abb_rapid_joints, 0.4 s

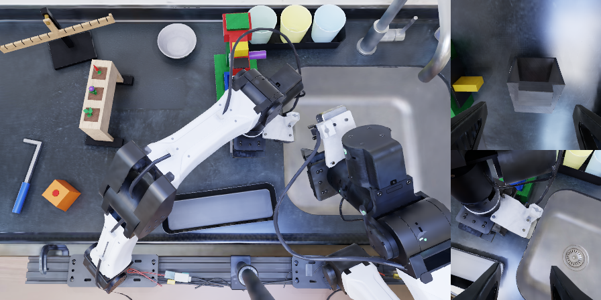R joints 23 51 67 -67 0 0, 217 -159 258, 57 24 -79, 38 -92 0, 43. L joints -46 122 107 -74 -4 43, 291 -43 82, 2 5 -100, -100 -2 -2, 75. Camera 60 0 885, 24 0 -97, 1 -100 0
T_ROB_R: MoveAbsJ [23.1,50.8,67.4,-67.1,0.2,0.3], vmax, fine, tool0;
T_ROB_R: g_MoveTo 42.8;
T_ROB_L: MoveAbsJ [-46.5,122.4,106.6,-74.4,-3.9,43.2], vmax, fine, tool0;
T_ROB_L: g_MoveTo 75.4;

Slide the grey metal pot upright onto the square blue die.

T_ROB_R: g_MoveTo 43.6;
T_ROB_L: MoveAbsJ [-46.4,122.4,106.9,-76.0,-4.0,43.2], vmax, fine, tool0;
T_ROB_L: g_MoveTo 75.8;
